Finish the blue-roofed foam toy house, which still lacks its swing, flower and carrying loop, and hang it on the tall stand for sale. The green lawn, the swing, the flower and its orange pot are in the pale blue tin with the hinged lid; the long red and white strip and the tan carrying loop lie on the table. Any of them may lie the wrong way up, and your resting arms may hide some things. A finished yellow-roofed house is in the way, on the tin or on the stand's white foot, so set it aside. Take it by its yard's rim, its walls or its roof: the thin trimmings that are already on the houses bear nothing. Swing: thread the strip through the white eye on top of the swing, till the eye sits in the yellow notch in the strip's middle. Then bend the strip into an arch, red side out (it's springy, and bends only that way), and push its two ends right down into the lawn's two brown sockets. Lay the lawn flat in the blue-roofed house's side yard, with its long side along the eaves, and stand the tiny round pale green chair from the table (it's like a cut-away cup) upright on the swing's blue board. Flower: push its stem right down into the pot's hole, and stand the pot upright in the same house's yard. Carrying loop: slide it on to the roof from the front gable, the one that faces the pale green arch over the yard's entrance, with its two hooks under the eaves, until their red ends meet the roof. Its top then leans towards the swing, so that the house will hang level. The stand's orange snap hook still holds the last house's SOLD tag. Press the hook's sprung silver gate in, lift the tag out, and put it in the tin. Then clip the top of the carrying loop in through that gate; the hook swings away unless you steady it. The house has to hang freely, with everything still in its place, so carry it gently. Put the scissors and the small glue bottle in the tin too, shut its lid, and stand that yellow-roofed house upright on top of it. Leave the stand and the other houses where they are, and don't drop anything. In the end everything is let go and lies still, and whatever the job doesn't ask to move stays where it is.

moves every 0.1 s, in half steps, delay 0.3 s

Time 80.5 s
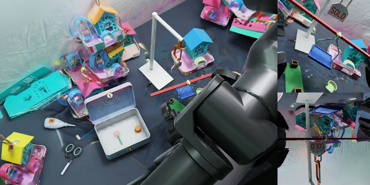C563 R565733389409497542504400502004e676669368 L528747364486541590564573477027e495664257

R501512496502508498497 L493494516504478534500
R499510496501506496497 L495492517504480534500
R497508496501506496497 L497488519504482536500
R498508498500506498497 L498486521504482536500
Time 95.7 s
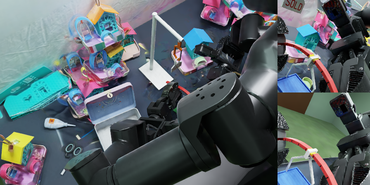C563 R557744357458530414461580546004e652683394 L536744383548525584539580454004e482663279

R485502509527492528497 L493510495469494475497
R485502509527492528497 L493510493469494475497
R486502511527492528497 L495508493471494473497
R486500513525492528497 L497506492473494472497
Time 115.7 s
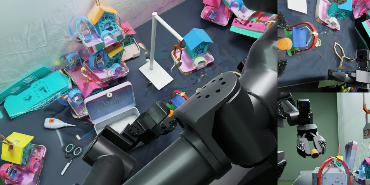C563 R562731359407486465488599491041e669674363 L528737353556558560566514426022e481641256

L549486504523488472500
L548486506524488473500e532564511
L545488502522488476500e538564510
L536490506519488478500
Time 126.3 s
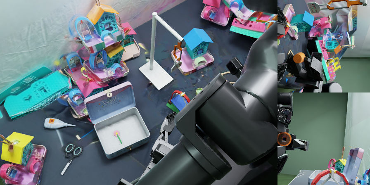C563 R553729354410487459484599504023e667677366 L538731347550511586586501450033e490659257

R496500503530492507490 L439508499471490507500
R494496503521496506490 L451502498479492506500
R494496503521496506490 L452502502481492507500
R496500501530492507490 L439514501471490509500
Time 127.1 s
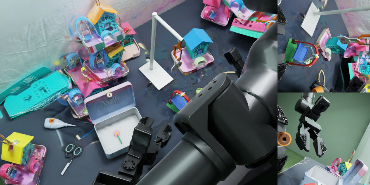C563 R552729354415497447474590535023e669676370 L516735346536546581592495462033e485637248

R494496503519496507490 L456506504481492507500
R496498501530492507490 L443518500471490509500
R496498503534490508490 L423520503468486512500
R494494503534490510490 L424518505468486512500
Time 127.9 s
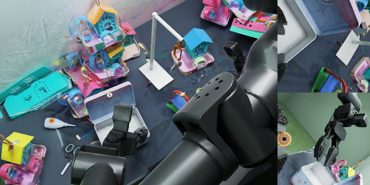C563 R551729354421511439461568562023e671674375 L496743343520578560597492478033e483629248

R496494501519494507490 L468512512483492509500
R498500500525492506490 L470522505479490510500
R496496503521494506490 L477516508483492509500
R494494503517496505490 L479514508485494509500e496534523
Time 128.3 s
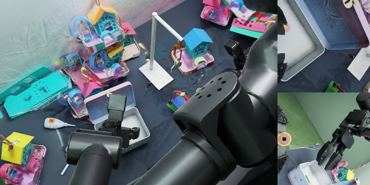C563 R550729354423517438456556570023e672673377 L489747343512587547599494484033e481632251

R494498503515496505490 L483516505487494506500e498536523
R496496501513496504490 L489516506489494506500
R496498503511498504490 L488514502489494506500
R498498502509498503490 L489510504493496505500
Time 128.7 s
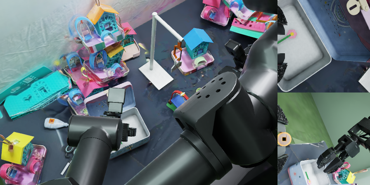C563 R550729354425524438452544576023e673672379 L486750343507593536599497489033e479638257

R498500500509498503490 L485508505493496505500
R498500500506498501490 L487506504495496505500
R496498501517496505490 L489502508
R497500505530492509490 L490500504
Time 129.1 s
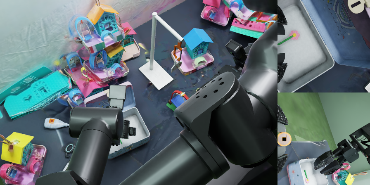C563 R550729355426527438449537578023e673672380 L485753343504596529600498492033e478642260

R494494501534490510490 L490500502
R494494501534490508490 L490500502
R494492499534490510490 L490500502
R494496501534490510490 L490500502
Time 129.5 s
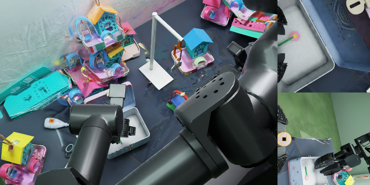C563 R550730355427534440445523580023e674671382 L485754343503596527600499493033e478644262

R496494499519494507490 L490500502
R496494499 L494500501
hold
hold
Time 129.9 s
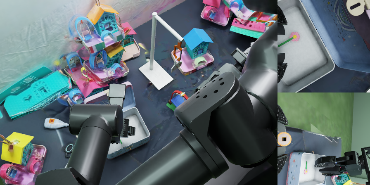C563 R549729355429543444439501579023e675669385 L484754343502596527600499494033e478644262

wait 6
L497518507
L492534514500498500500
L496542513
L499540508500498498500
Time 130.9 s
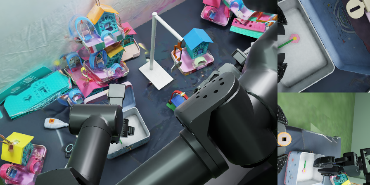C563 R549729355429543445439500579023e675669386 L483754344501596528600501494033e478644262

L505526503
L506524501
L505524503
L506524501
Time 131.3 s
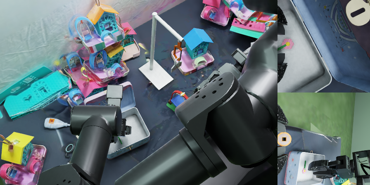C563 R549729355429543445439500579023e675669386 L480761346499596528600502496033e478649265

L506516499
L506514499
L506514499
L508514499
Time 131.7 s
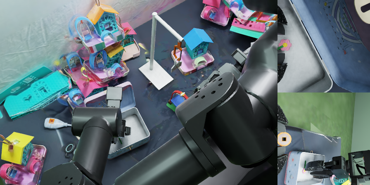C563 R549729355429543445439500579023e675669386 L480765347499596528600502496033e479651267

L506512499
L508512501
L506512499
L508510499
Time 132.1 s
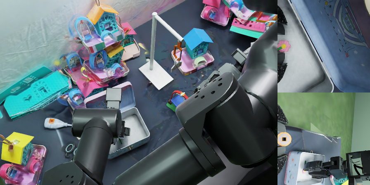C563 R549729355429543445439500579023e675669386 L479767347499596528600502496033e479652268

L508506499
L510504498
L510502498
L508502497
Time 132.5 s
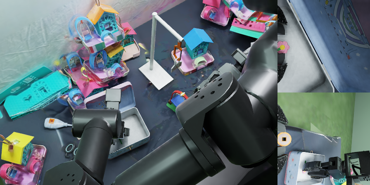C563 R549729355429543445439500579023e675669386 L479769348499596528600502496033e479653269

L508502497
L508502497
L508502497
L508502497
L506502499
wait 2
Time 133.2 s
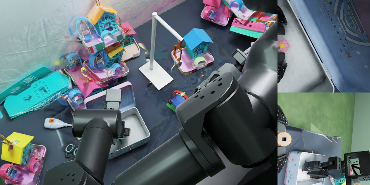C563 R549729355429543445439500579023e675669386 L479769348500596528600501496033e479653269

hold
L502502500
L502504500
L502506500
L502508500
L502508500
L500500500
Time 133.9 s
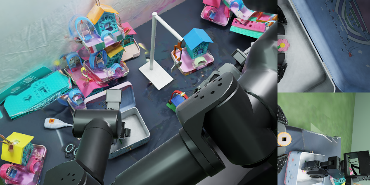C563 R549729355429543445439500579023e675669386 L480770348500596528600501496033e479653269

L500500500
L500498500
hold
hold
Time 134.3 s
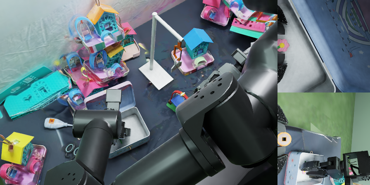C563 R549729355429543445439500579023e675669386 L480770348500596528600501496034e479654269

hold
L500498498
L502498498
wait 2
L500500498500498500495
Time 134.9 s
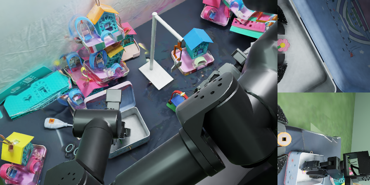C563 R549729355429543445439500579023e675669386 L480770348501596528600501496034e479654269

L500500498500498500495
L498500500500500500492
L496498501500500502492
L496500501500500502492
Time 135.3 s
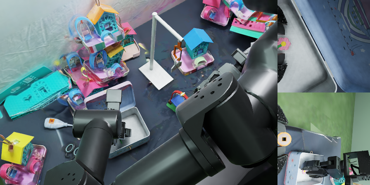C563 R549729355429543445439500579023e675669386 L480770347501596528600500496032e479653269

L498500500500500500492
L498500500500500500492
L498500498500500500492
L498502498500500502492
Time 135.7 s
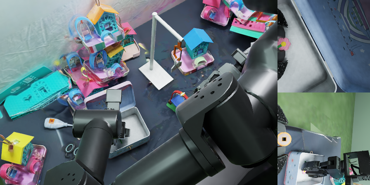C563 R549729355429543445439500579023e675669386 L480770348501596528600500496023e479653269

L498502498500500502495
L498502500500500500495
L498502500500500500506
L498502498
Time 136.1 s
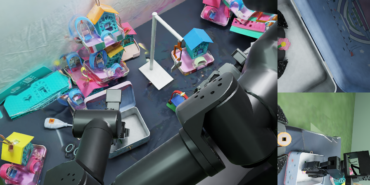C563 R549729355429543445439500579023e675669386 L480770348501596528600500496021e479653269

L498500498
L500500498
L500492498
L500482498
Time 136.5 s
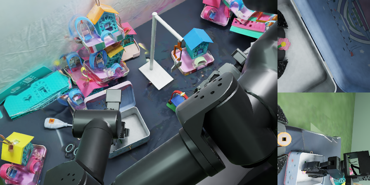C563 R549729355429543445439500579023e675669386 L480770348501596528600500496021e479653269

L496472501
L492468503
L490480504
L490492504
L492498501
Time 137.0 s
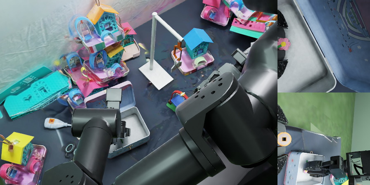C563 R549729355429543445439500579023e675669386 L481766347503596528600499495021e479652268

L492498503
L492498503
L494498501
L494498501
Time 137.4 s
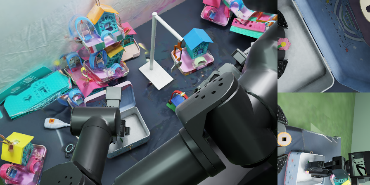C563 R549729355429543445439500579023e675669386 L481765347502596528600499495021e478651267

L494498503
L496498503
hold
hold
L496500501
L496500501
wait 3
L498468500
L498438500
L501420506502502502500
L508420509506504501500
L530430511511512496500
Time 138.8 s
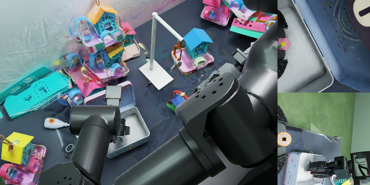C563 R549729355429543445439500579023e675669386 L481761347502596528600499496021e478649266

L546438510515520493500
L571442512521526490500
L579444512523528490500
L585446507522530488500
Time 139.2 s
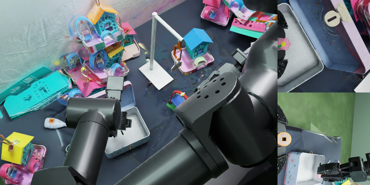C563 R549729355429543445439500579023e675669386 L484746349504594533599500490021e477641261

L583446508522530488500
L578452505520530488500
L578456505520528488500
L574462505520528488500
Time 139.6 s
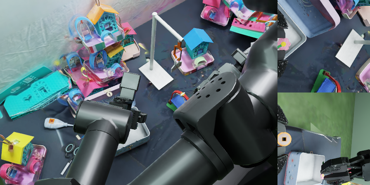C563 R549729355429543445439500579023e675669386 L498734352517587546595497470021e479633254

L574466503520530488500
L551480499513520492500
L551480499512520490500
L563472503518528489500
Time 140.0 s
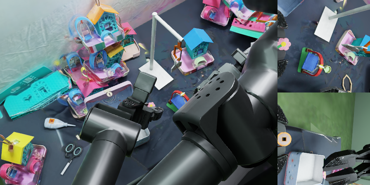C563 R549729355429543445439500579023e675669386 L512725355533577555587498451021e481629250

L570472504522530488500
L570474504522530488500
L569474502520530488500
L568474504521530490500
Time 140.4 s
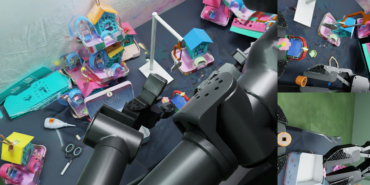C563 R549729355429543445439500579023e675669386 L523719357546567558578500437021e482629249

L568474504523530490500
L568472504522532488500
L565476503520532488500e507554517
L562478503523530490500e509560519
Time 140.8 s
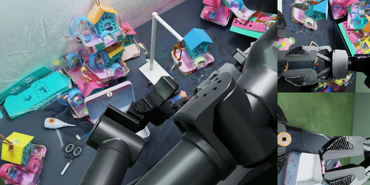C563 R549729355429543445439500579023e675669386 L537713359562554557564508423021e481634251

L551486503522530488500
L543496503523530490500
L531508503523530490500
L526516497523532490500
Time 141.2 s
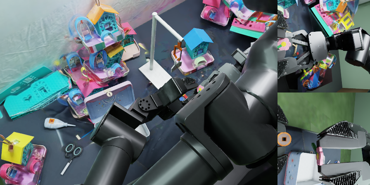C563 R549729355429543445439500579023e675669386 L549707360577539550547517413021e482644255

L516526497521528492500
L510526496517524493500
L508522497511518496500
L501518496506510497500
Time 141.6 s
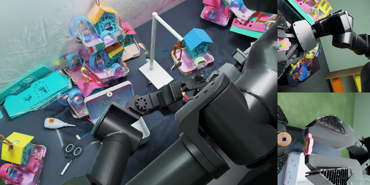C563 R549729355429543445439500579023e675669386 L555708361589526538530530409021e484656263

L499516492
L498516490
L500512490
L500514490
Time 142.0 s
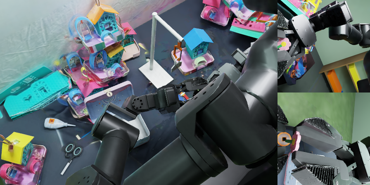C563 R549729355429543445439500579023e675669386 L555712361593520531523536410021e486664270

L500514490500504500500
L500512490
L503508491
L503504491
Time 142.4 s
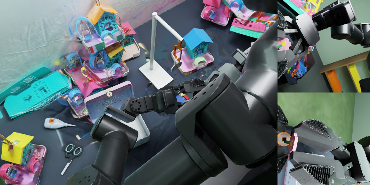C563 R549729355429543445439500579023e675669386 L555713361593520531523537410021e486665271

L505504493
L505504493
L503504493
L503504491
L503504491
L503504491
L503504493
L503504493
L503502495
L501502496
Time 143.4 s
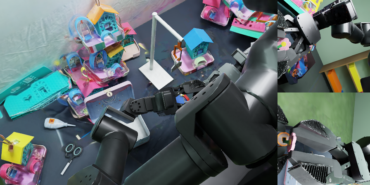C563 R549729355429543445439500579023e675669386 L555714360593519531522537410021e487665271

L501502496
L501502496
L501502496
L501502496
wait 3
